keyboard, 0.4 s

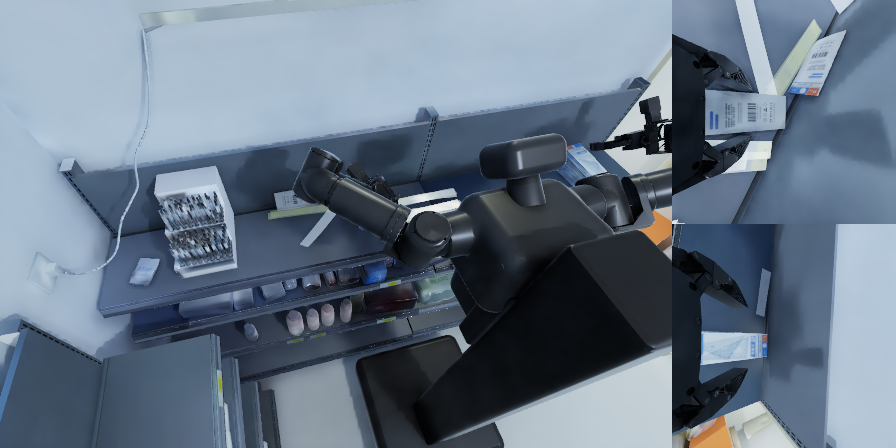R 977 830 1006, -19 70 68, 95 -3 30, 103. L 58 1023 850, -37 85 37, 73 2 68, 86. Camera 1027, 0 80 60, 100 0 0

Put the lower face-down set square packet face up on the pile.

L> r2 s1 x9
